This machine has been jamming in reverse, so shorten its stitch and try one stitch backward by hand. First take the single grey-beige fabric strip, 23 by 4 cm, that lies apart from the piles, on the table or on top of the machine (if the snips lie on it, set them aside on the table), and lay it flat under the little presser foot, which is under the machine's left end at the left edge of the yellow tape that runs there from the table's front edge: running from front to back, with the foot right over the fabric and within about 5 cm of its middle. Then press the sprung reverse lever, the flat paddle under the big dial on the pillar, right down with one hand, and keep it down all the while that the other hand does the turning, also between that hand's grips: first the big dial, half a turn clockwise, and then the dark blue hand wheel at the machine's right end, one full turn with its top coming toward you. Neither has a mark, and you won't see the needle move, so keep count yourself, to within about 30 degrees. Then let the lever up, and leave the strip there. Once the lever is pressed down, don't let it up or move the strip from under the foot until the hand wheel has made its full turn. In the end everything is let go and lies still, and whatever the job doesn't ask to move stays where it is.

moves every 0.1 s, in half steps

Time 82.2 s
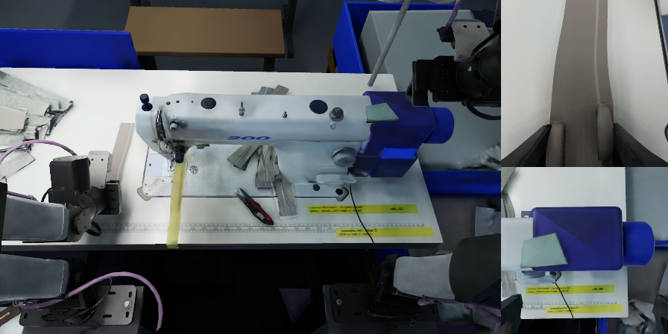C558 R581613356502588547600498499090 L425688350499575566600500500039

L503504488498482500500
L526504478498476500500
L544504469498472500500
L560504464498474500500
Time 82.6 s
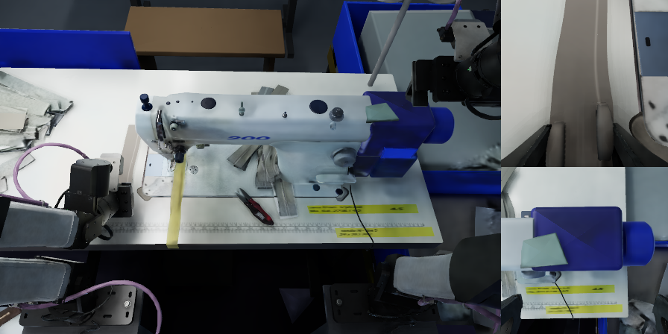C558 R581613356502588547600498499090 L433688348498574567600500502039

L555502463498472500500
L526502474498474502500
L528502478498478502500
L537500480498482502500
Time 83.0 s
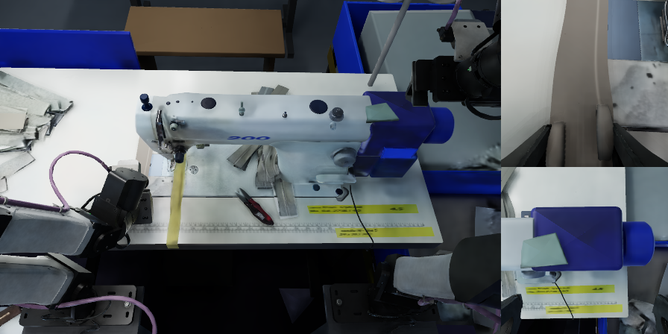C558 R581613356502588547600498499090 L442688344496574567600500506039

L533500484498488504500
L531500488498490502500
L525500492498492504500
L533500492498496504500
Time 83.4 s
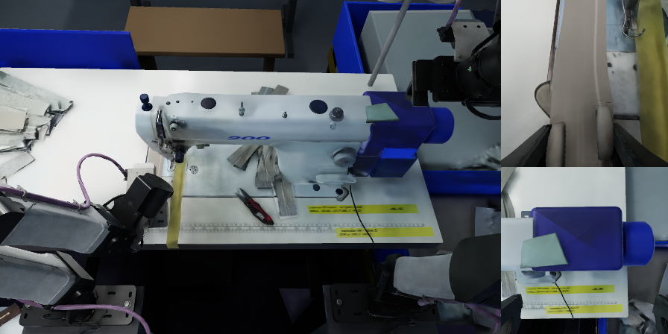C558 R581613356502588547600498499090 L450688343497574567600499505039

L522498493498496504500
L516498495498496504500
L514500497500496506500
L516500497500498506500
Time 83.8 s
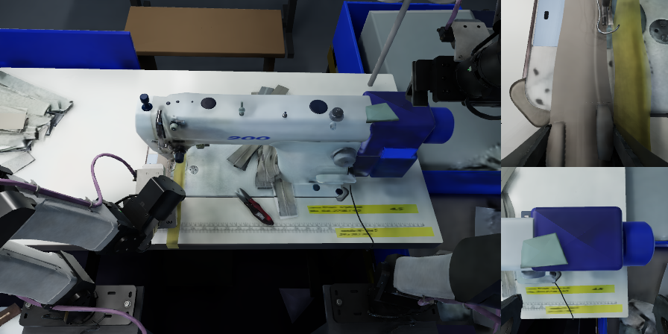C558 R581613356502588547600498499090 L454688342498575567600499504039

L516498499
L514498497498498504500
L508498497
L508498497500500504500
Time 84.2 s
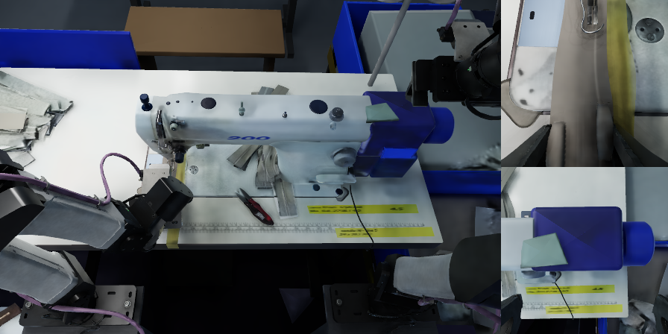C558 R581613356502588547600498499090 L457688342498575566600499503039

L512498499
L512498499
L510498501
L504498498
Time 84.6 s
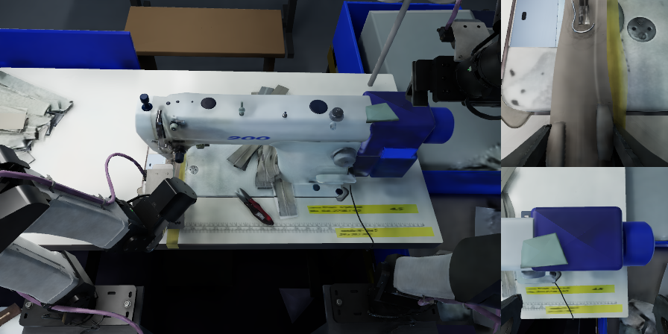C558 R581613356502588547600498499090 L458688342498575567600500502039

hold
hold
L500498498500498504520
L498498500500498504520
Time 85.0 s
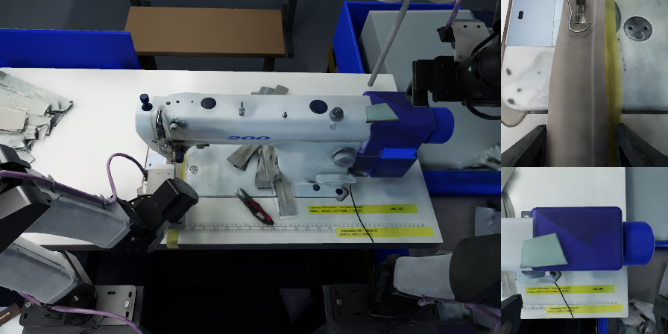C558 R581613356502588547600498499090 L459688342499575566600500502052

L496498500500498504512
L496498502
L498496504
L498496504
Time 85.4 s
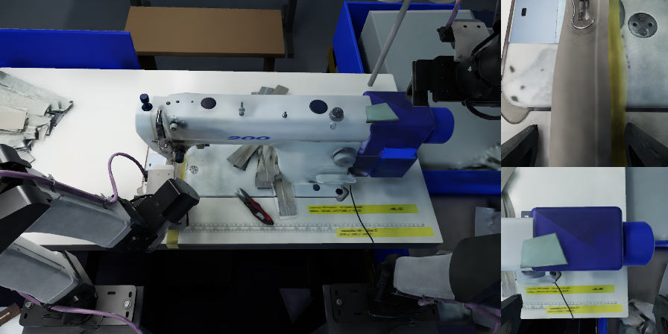C558 R581613356502588547600498499090 L458689342497575566600501503058

L489494491498498504500
L479492479493496508500
L492464473501502510500
L506436474511508509500
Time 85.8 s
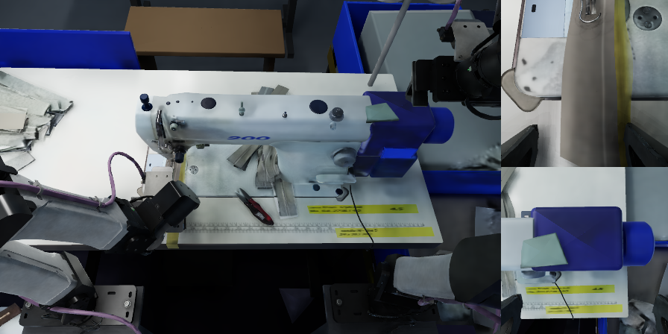C558 R581613356502588547600498499090 L458686339495575566600505502058

L509440483514508505500
L515448485517516511494
L521460481519524517494
L535458478523532522493
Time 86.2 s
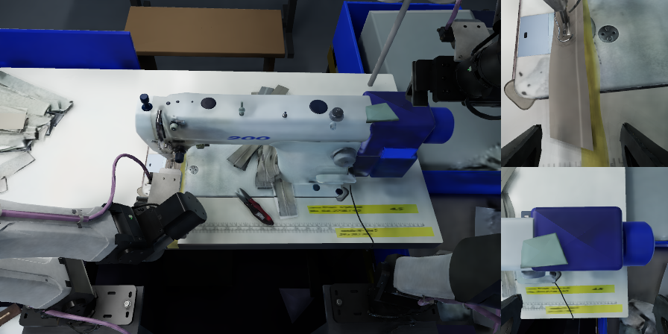C558 R581613356502588547600498499090 L462679336499570571599508493053

L541448485527536520500
L545446489531536520494
L547446491531538520495
L552448495533540520493
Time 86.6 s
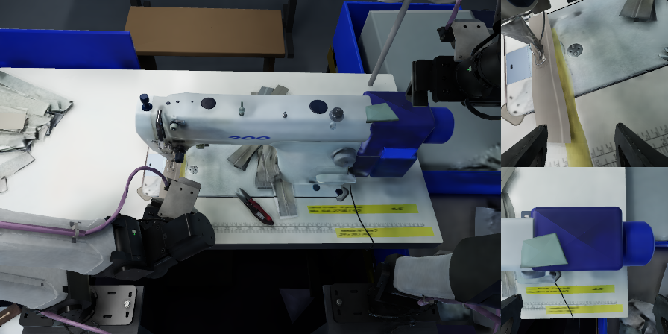C558 R581613356502588547600498499090 L470672332509560579594522472044

L558446500533540518495
L566444502533540516493
L568446502533542516495
L570450505533542514493
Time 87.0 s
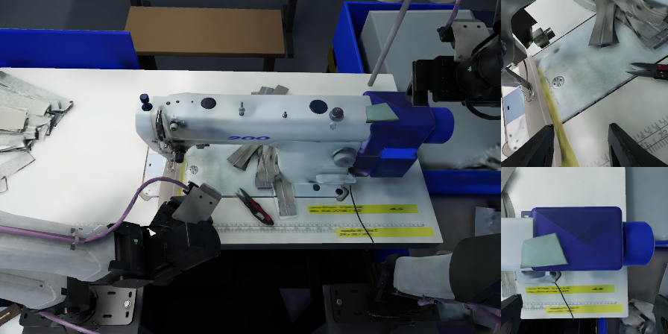C558 R581613356502588547600498499090 L479666331521550584583535458035

L572454507533544516495
L570460507533544516493
L568464506533546518495
L568470506533548518492
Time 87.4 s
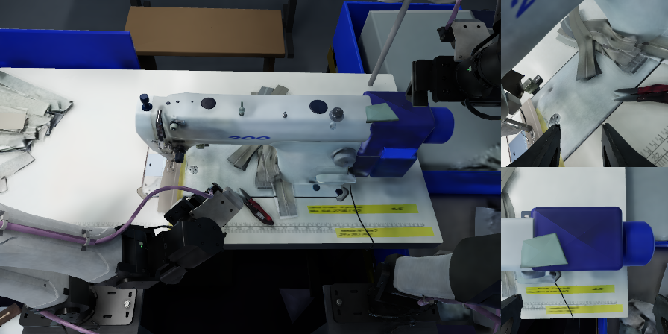C558 R581613356502588547600498499090 L487662332532542585572549450028

L572470507531548518494
L572470507531550516492
L572466507531550516495
L574464507531550514492
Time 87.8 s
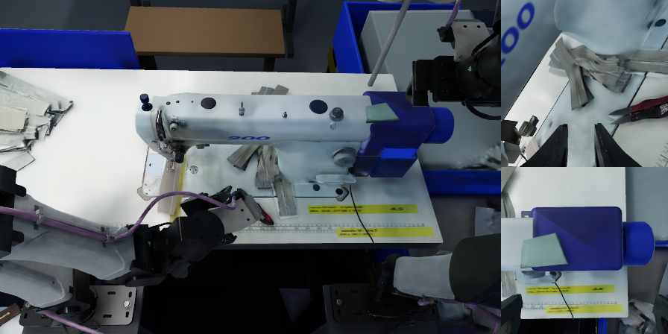C558 R581613356502588547600498499090 L497660334546536582550565443016

L576462505531552514495
L578460505531552512494
L582454505533554510500
L584452503533554510500
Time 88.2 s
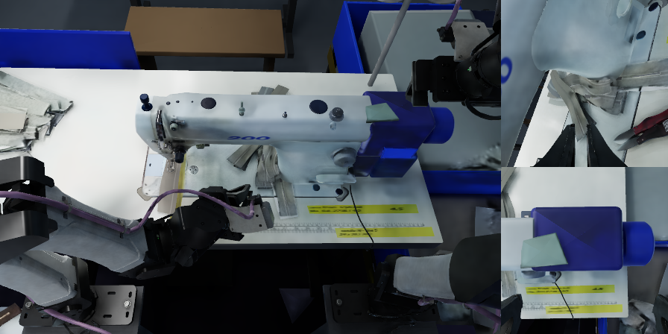C558 R581613356502588547600498499090 L505660335558533575529577443008

L582456503533554510500
L580458505533556510500
L578464505533556510500
R498504504508500501500 L576468505533556512495
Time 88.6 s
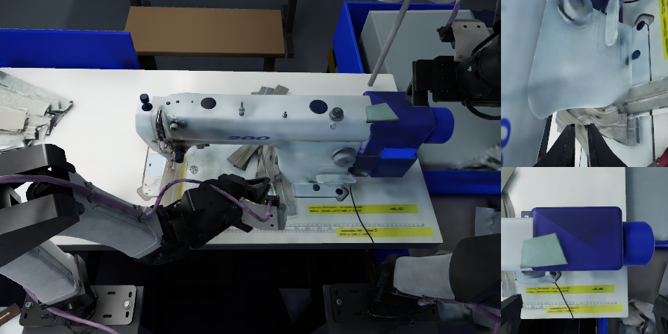C558 R581614356502588547600498499090 L515658338569532565508586449005

R495508508518500499500 L576470503533556512495
R488530493526500500500 L570472505531554510500
R481542481534500500500 L564478504529552510500
R481536481534500502500 L550484499524544508500
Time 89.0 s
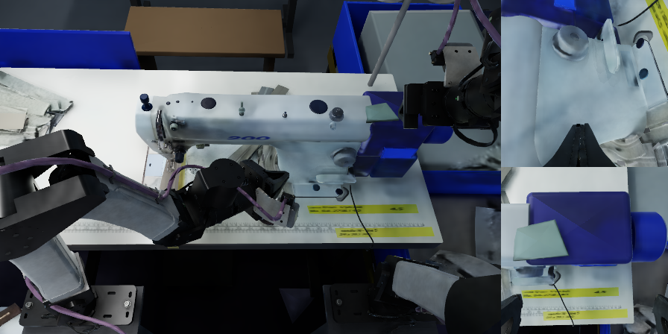C558 R580622351503585553600497499090 L524656341579530554492591460000

R483536487536502498500 L546490497521542509500
R487540491538504496500 L544494497521540509500
R489552485534508494500 L542496501521540509500
R487550489537510486495 L544496505521540511500
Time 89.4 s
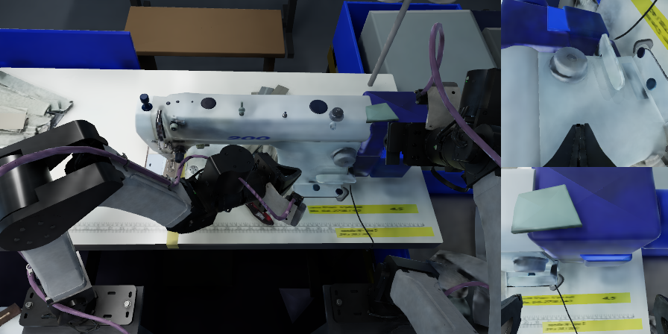C558 R576632345503578563600497499090 L529657343584531545482593468000

R484546499537512480495 L544496505523542512500
R488540505533514478500 L542496503521540509500
R485534515536514476494 L546504509520536507500
R478530523538514472494 L551512515520532505500
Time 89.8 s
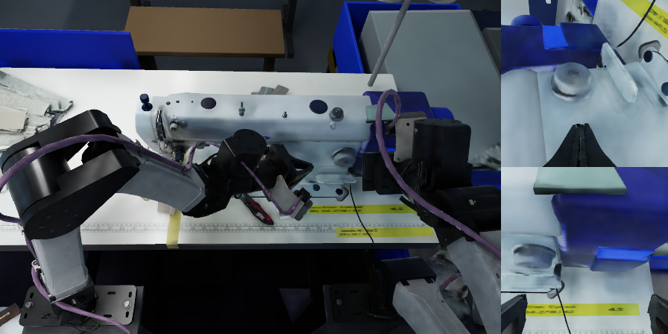C558 R569644342509567574599485502082 L537657346587533535472594482000

R487516521533514478500 L543510515516526501500
R493506522531516482495 L532514508510520499500
R501498522529518486495 L520514501506516498500
R489506519525512486500 L520514499504512496500
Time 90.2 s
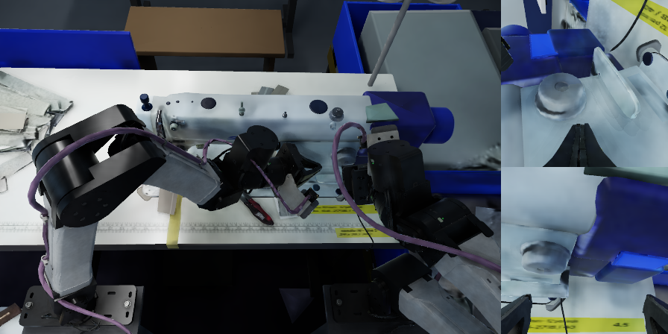C558 R563649343514558580596474502076 L541662349588535531467594486000

R489508515521510487500 L518508501504512494500
R495504514517510491500 L516502499505510492500
R499502512514510493500 L516492499505510490500
R499500508512508497500 L514486499507510488500
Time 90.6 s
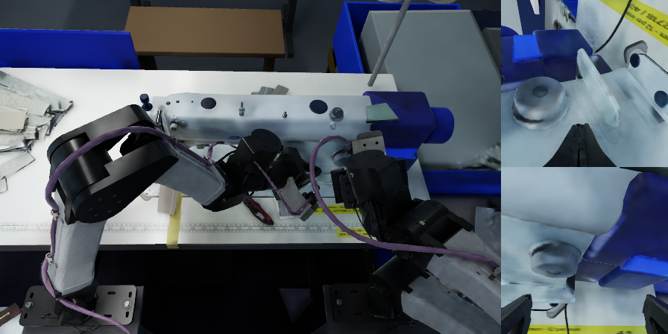C558 R561652344517554583595468502076 L542666349587538531465593485000

R500504506508506497500 L514484499507510488500
R498506504506504496500 L514484497507510490500
R498508504504504496500 L514486497505510490500
R496512502504502494500 L514486499505510490500
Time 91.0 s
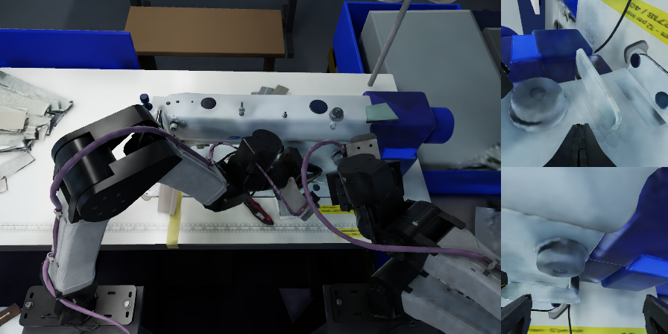C558 R559654344517553583594466503076 L543667349588537531466593486000

R500506502504504496500 L512488499505510490500
R504502504506504498500 L510486497505510490500
R506496504506506500500 L510482495505510490500
R508496505506506500500 L510478495505510490500
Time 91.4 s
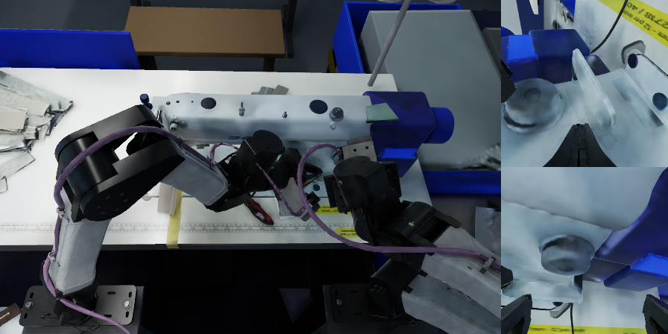C558 R558655344516553583594465504076 L543668350587538531465593486000

R506496504506506500500 L510478495505510490500
R508496505506506500500 L510478497505510490500
R506498502504504500500 L510480497505508490500
R504498502 L506486498505506492500
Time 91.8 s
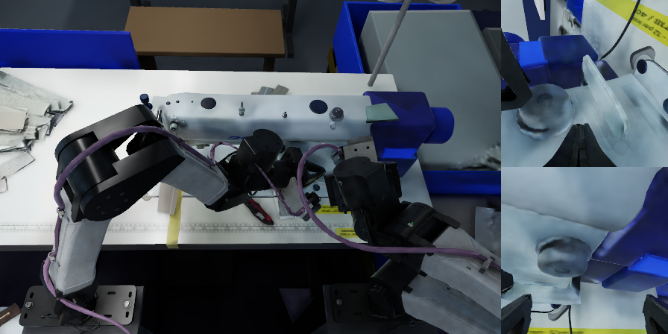C558 R559655345518552584594465502076 L544666349589535529467594488000

L502494500
hold
L498504502
L498506502
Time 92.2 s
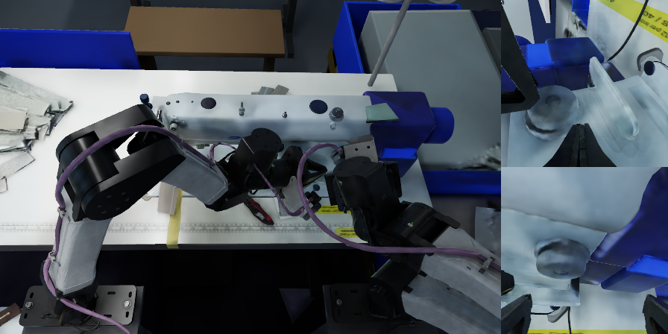C558 R559654345518551584594465501076 L545665349591532527470595490000

L498506502
L498504500
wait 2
R498498506502502498500 L500504500
R493496514506502496500 L502508502502498498500
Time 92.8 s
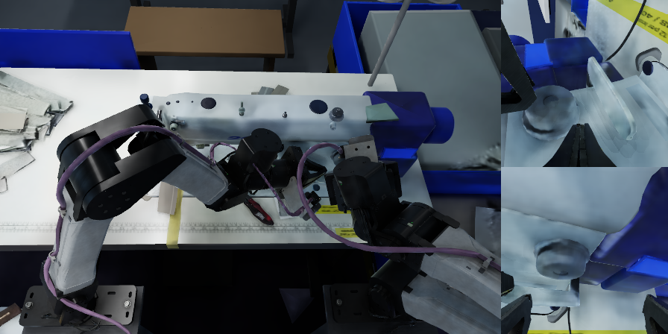C558 R559654345519551584594465500076 L545665349591532527470595490000

R486502525507502490500 L502526500
R480508533507500486500 L502542500500498500500
R479512539505500478500 L500546500
R481510539506500472500 L500540500
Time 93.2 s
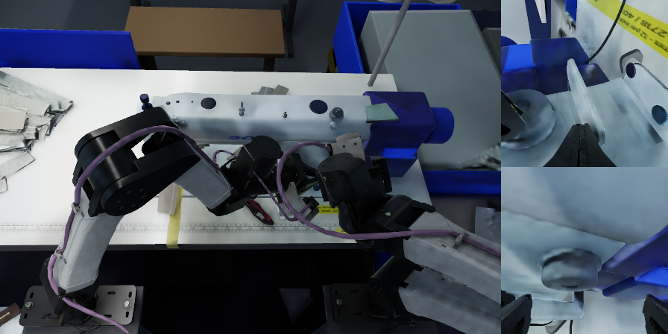C558 R557658349524550583590457500076 L545671349591532527470595490000

R488500529507500478500 L500520500
R492492524508500476500 L496532500
R497488520508500476500 L494540498496498506500
R499492520506500472500 L494546498495498508500
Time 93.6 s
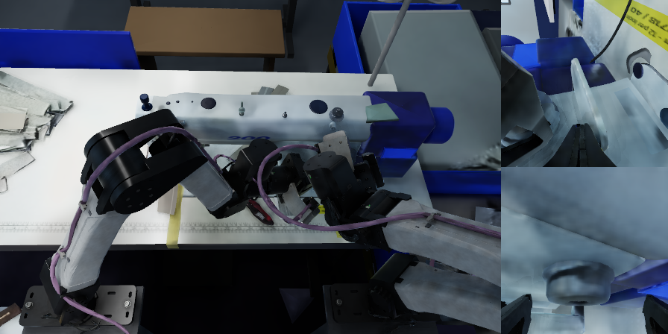C558 R556660352530546583584445500076 L546671350592528528473596492000

R499492516504500476500 L492546497493498510500
R499492514504500474500 L490548497493498510500
R499492516504498470500 L490550495491498511500
R499496514502498472500 L490550495491498511500
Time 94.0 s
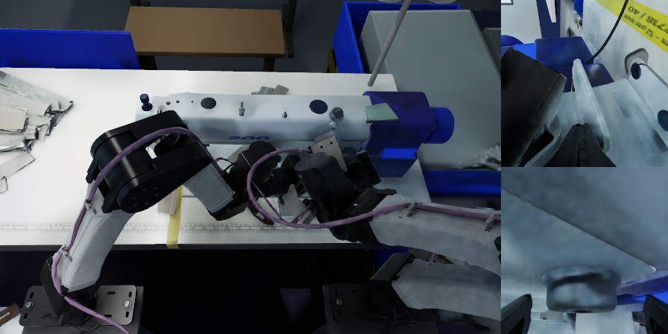C558 R556661354536542583575434501076 L546672350592526528475596493000

R499496510501498478500 L490548495491498513500
R499498508501498482500 L490544495491498513500
R498498504501500488492 L490542495491498513500
R500500502499500490492 L488542495491498513500
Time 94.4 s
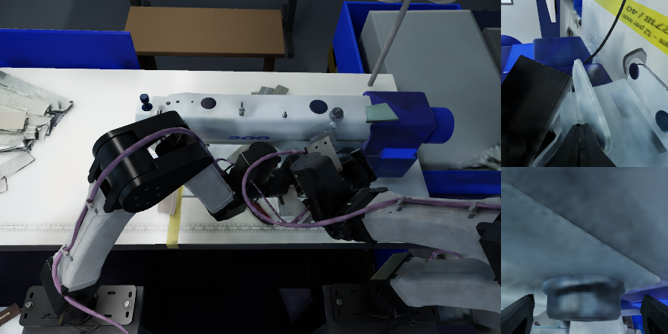C558 R556662355538539584570429501071 L546673350592526528475596493000

R500498500500500494484 L488542495491498513500
R500496502500500496484 L488542495491498513500
R500496502500500496484 L488540495491500513500
R500498500498500496484 L490534493491500511500
